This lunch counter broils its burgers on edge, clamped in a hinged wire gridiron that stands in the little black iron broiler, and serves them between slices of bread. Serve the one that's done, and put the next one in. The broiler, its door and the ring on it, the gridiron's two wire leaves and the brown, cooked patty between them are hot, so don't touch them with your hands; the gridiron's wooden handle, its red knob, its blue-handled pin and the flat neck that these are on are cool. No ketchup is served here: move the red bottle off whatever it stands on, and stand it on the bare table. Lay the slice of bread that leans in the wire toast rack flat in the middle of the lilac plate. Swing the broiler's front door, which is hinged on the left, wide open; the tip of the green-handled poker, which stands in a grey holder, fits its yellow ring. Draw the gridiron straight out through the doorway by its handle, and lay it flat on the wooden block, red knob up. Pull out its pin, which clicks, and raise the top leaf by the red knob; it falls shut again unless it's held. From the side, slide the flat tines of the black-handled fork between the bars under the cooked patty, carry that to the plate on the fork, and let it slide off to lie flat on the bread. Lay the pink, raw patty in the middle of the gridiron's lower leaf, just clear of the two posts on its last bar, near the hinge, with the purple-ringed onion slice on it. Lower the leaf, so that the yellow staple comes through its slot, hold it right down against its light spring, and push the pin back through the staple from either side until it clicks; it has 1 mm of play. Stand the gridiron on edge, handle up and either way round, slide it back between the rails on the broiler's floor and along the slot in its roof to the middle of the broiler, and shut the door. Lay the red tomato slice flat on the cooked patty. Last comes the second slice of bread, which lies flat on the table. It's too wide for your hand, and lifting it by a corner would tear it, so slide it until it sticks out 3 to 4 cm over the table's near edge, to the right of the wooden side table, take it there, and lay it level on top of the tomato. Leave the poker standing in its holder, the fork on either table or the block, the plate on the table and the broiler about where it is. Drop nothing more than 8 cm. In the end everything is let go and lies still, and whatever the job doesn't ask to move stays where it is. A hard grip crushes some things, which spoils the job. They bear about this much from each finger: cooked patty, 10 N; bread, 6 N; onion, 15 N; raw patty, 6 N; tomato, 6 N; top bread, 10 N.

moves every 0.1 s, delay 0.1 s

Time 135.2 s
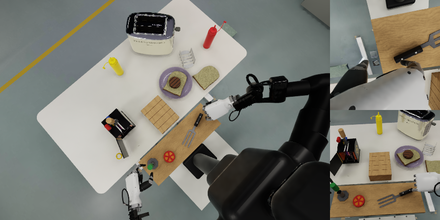C579 R562720289500600500417500444064e648647304 L480708218562550560431500572041e495636127

L505503505
L505503506
L505503505
L505503505
L504503504
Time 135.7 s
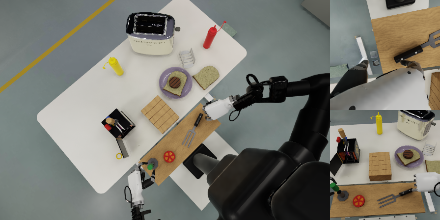C579 R562720289500600500417500444064e648647304 L483709220563550560431500572041e495638127

L502501502
hold
hold
hold
L500500501500500500460
L500500501500500500460
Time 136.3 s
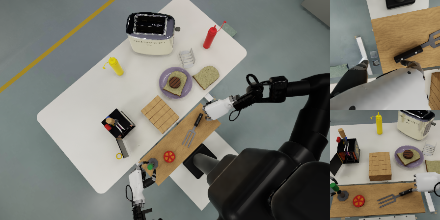C579 R562720289500600500417500444064e648647304 L483710221563550560431500573031e495639127

L500500501500500499483
L500500500500500499482
L500500500500500500482
L500486500
L500472500
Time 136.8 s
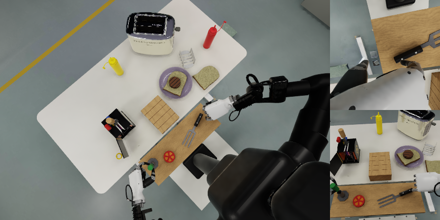C579 R562720289500600500417500444064e648647304 L483709221563550560431500572022e495637127

L498454501
L496443502
L473450510500499502490
L452462516500497502490
L441467518501496502490
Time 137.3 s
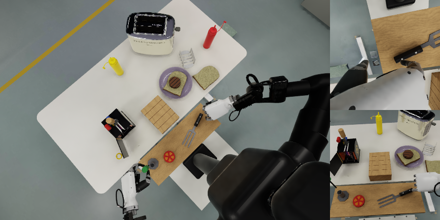C579 R562720289500600500417500444064e648647304 L477688223562550560430502571022e499624127

L440468519501496501490
L440471516502497501490
L441473514502498501490
L458500513
L476522514502497501490
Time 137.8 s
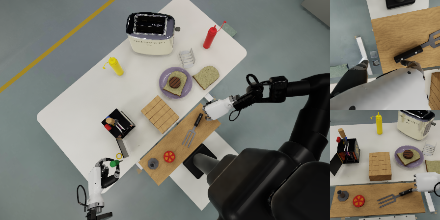C579 R562720289500600500417500444064e648647304 L450677229559551562427502568022e492638131

L491530509
L496525503e497519505
L499523500e499517503
L500522500
L500513500
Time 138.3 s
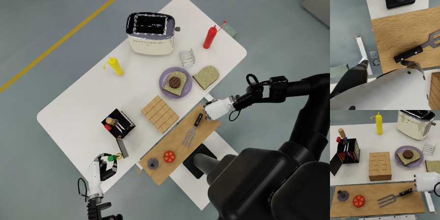C579 R562720289500600500417500444064e648647304 L443689233557551565425500566022e488649136

L500504499
hold
hold
L511500504
L524500508
L530500513
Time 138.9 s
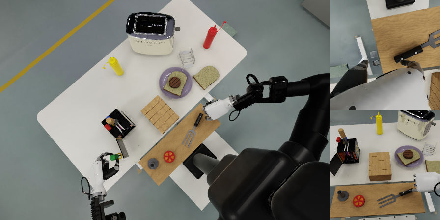C579 R562720289500600500417500444064e648647304 L446692235557550565425500566022e488651136

L529500517
L525499522
L523499526
L517497530
L513498533
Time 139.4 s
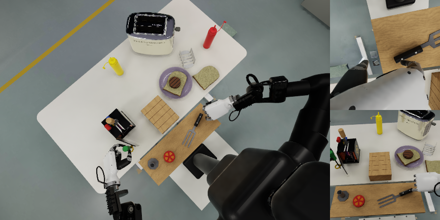C579 R562720289500600500417500444064e648647304 L458692245557551565425500566022e488653137

L507498533
L502498532
L498498524
L497498518
L494499514
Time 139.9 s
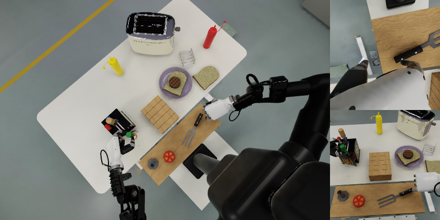C579 R562720289500600500417500444064e648647304 L460692259557550565425500566022e484660148

L494499514
L494499512
L495500510
L499500502
L504500496
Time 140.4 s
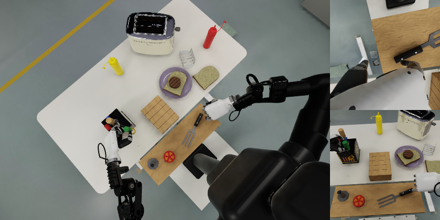C579 R562720289500600500417500444064e648647304 L457692265557550565425500566022e482662154

L504500496
L501500498
hold
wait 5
L500486500
L499473500
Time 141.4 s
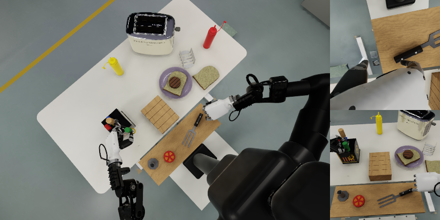C579 R562720289500600500417500444064e648647304 L459692264557550565425500566022e483662153

L510470485
L522477468501501500490
L528495453500502500490
L530507446
L532519444498503500490
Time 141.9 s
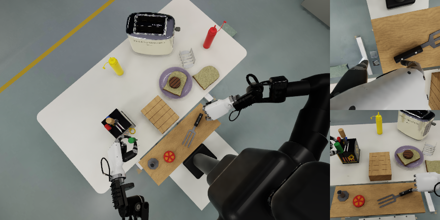C579 R562720289500600500417500444064e648647304 L466681253558549565426499567022e486652140

L533524445498504500490
L530525448498504499490
L528526450497504499490
L518528465498502499490
L510531478
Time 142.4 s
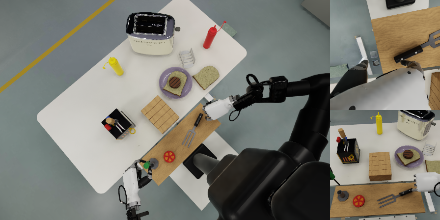C579 R562720289500600500417500444064e648647304 L482691225562550561431498572022e498627127

L504531490
L501533497
L500529500
L500524499
L500518499
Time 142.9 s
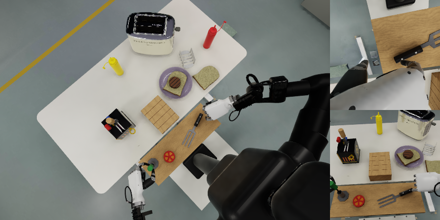C579 R562720289500600500417500444064e648647304 L484704221562550560431499572022e497635126

L500515499
L500508500
L500503500
hold
hold
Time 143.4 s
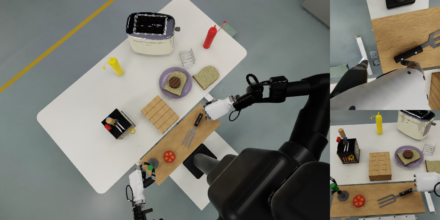C579 R562720289500600500417500444064e648647304 L484710221562550561430499572022e496640126

L500501500500501500523
L500501500500501500523
L500500500500500500513
L501500500500500500505
hold
hold
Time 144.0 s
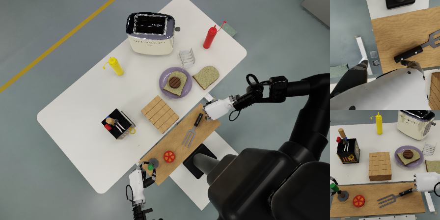C579 R562720289500600500417500444064e647648305 L484710221562550560431499572034e496640126

hold
R490502490 L493493493
R480503480499499500500 L486485486
R466504464497496500507 L481483483
R457505458497496499507 L482483484
R451505451497495499508e436521512 L489490491
R449505450498495500507e430515507 L496497497
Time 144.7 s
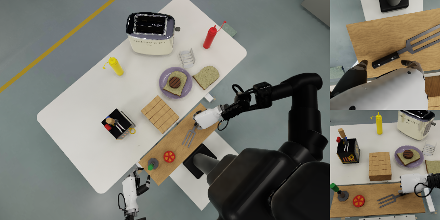C579 R548723275503600497418501443068e632657308 L477703215563549560431500572034e497631127

R449504451499494500508
R449505450498495499507
R451506451498496499505
R453505452498496499500e436502479
R463504461498496499500e448493481
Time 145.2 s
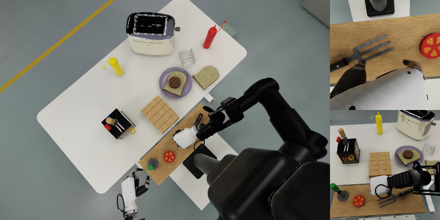C579 R523726251505600494422500438074e600666305 L477703214563550560431500572034e497630127

R470502472500496500500
R485502485
R496500493
hold
hold
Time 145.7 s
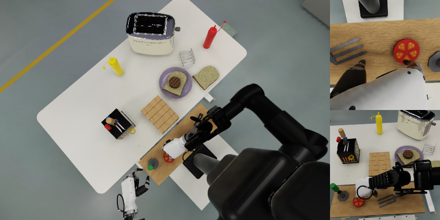C579 R513727242506600494424500435074e585665298 L477703215562550560431500572034e497630127

R494502493500500501500
R488503486502500502500
R486503482502500502500
R486503481502500502500e480495486
R491502489e485490492
R494503492502499502500
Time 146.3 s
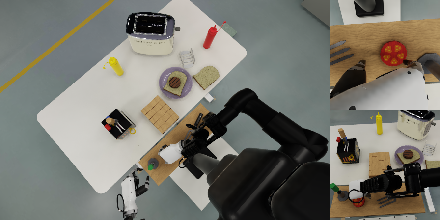C579 R508728235503600496424500435074e579665294 L477703215562550560431500572034e497630127

R493507493
R494508490501500501500
R497505494
R500505496
R500507499e496496498
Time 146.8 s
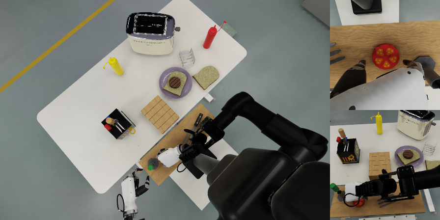C579 R506730232501600498424500435074e576665290 L477703215562550560431500572034e497630127

R500508499e496496498
R499507500
R500507499
R501507498
R500504499
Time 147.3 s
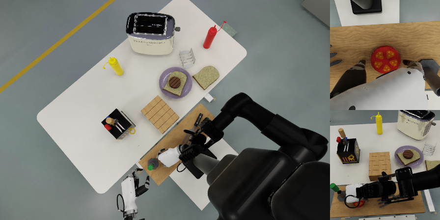C579 R506734231501600498424500435074e575665290 L477703215562550560431500572034e497630127

hold
hold
hold
hold
R500501500500500500481
R500500500500500500481
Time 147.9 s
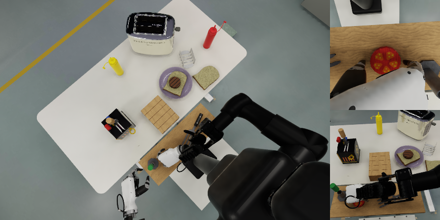C579 R506735231501600498424500435073e575666289 L477703215562550560431500572034e497630127

R500500500500500500492
hold
hold
hold
R501489502
R502478505500501500500
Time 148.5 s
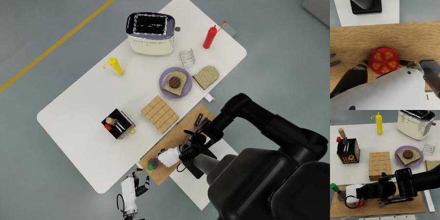C579 R506734231501600498424500435061e575665290 L477703215562550560431500572034e497630127

R505474521500505499500
R509475534500509498500
R509480536500509498500
R507483529499506499500
R504491516500503500500
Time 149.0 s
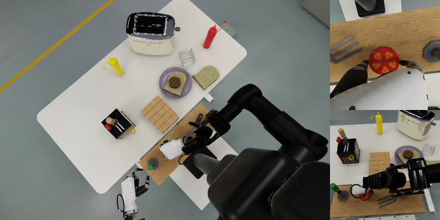C579 R510723243504600497418502443061e581660297 L477703215562550560431500572034e497630127

R501496506
hold
hold
hold
R502491512499502500500
R504484523499505500500
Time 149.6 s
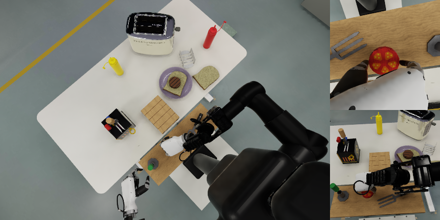C579 R510721246504600496417501445061e584658300 L477703215562550560431500572034e497630127

R505477541500508501500
R505473551501509501500
R504478563501510501500
R504484566501509501500
R505492571501509501500
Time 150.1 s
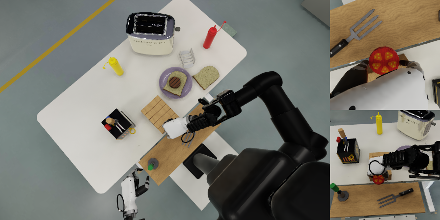C579 R513711269503600496410501456061e596650307 L477703215562550560431500572034e497630127

R505496571500508502500
R506501571499509502500
R507503571499510502500
R505505570500512500500
R503506570501513499500
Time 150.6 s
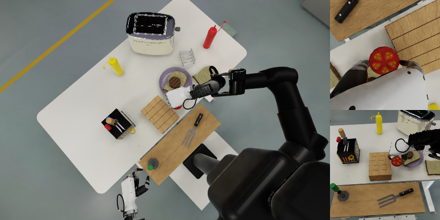C579 R514709304498600495404497471061e606647311 L477702215562550560431500572034e497630127

R499506563502513499500
R498507557502514498500
R497509541501510498500
R497510528501507499500
R498515513501503500500
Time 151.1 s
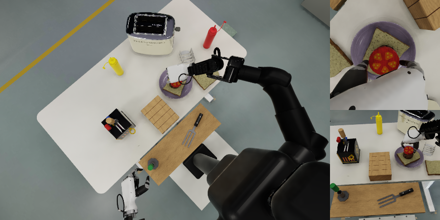C579 R514712331500600497400500491061e603648310 L477702215562550560431500572034e497630127

R500519504
R500517500
R500513500
R500507500
R501503500
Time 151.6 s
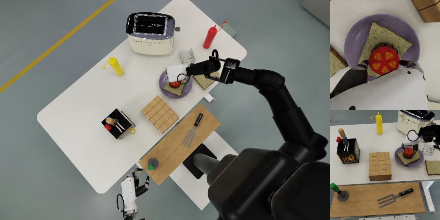C579 R513719334500600498400499493061e600652309 L477702215562550560431500572034e497630127

hold
hold
R500501500500500500514
R500501500500500500514
R500501500500500500506
hold
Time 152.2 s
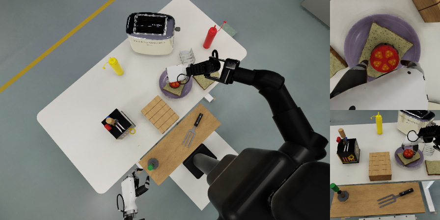C579 R513720334500600498400500493065e600653309 L477702215562550560431500572035e497630127

hold
hold
R500487500
R500475500
R512474508499508496500
R526481516498516491500
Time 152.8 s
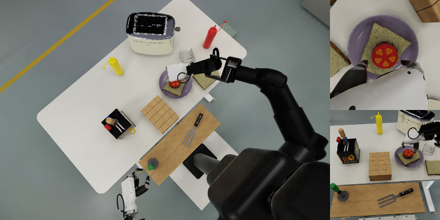C579 R515715335502600498400501496065e601650309 L477702215562550560431500572035e497630127

R537491524498521488500
R542498526497523487500
R547508526496525487500
R549514526496526487500
R546517522496524488500
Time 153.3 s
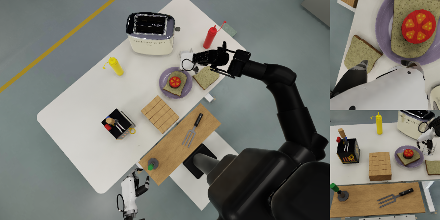C579 R533713345519597489407522530065e605645310 L477702215562550560431500572035e497630127

R539517518496523489500
R528514513497518492500
R519511509497514494500
R509505504498507497500
R502502500
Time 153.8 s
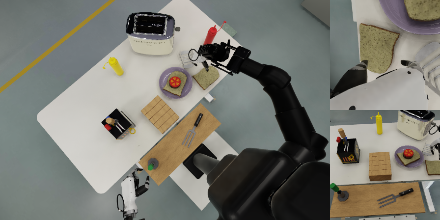C579 R552721355530592473431540560065e603649310 L477702215562550560431500572035e497630127

hold
hold
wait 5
R506507494
R512515488
R512520490
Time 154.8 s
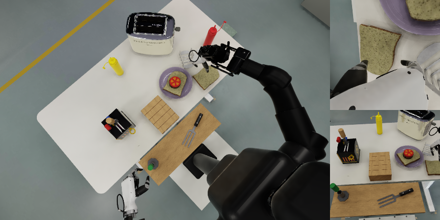C579 R553723353530592473431540560065e605650310 L477702215562550560431500572035e497630127

R507522495
R508514492
R511506487
R515501487e519492503
R516501486e518490503
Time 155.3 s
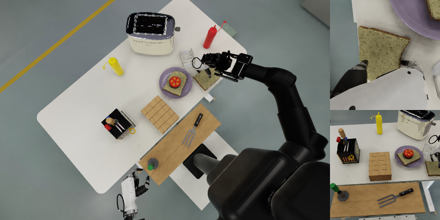C579 R558730348530591472431540560065e612653311 L477702215562550560431500572035e497630127

R516499488
R514499488
R515500487
R515500486
R506499496
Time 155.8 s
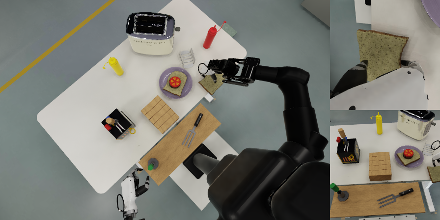C579 R564730341530591473431540560065e621651312 L477702215562550560431500572035e497630127

R496497506e491491501
R494486507e491484502
R495474505
R498472503
R498474502
